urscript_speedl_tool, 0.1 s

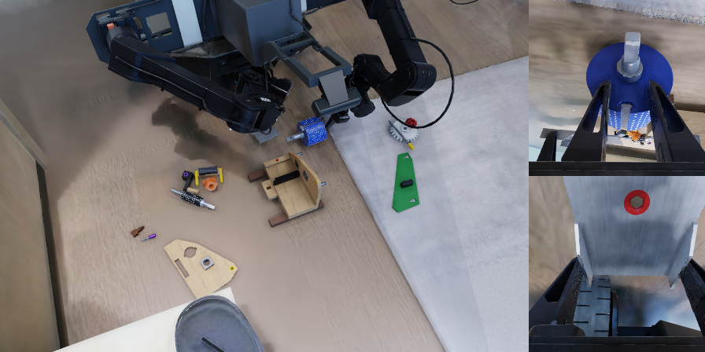R -39 1035 863, -13 98 14, -86 -4 -51, 83. L 196 1059 840, -35 93 -5, 39 10 -92, 30. Camera 1129, 0 86 52, 100 0 0

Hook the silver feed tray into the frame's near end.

speedl(in_tool([0.149, 0.069, -0.123, 0.00, -0.24, 0.34]), a=5) # right
rq_move(59) # right
speedl(in_tool([0.000, 0.000, 0.000, 0.00, 0.00, 0.00]), a=5) # left
rq_move(173) # left
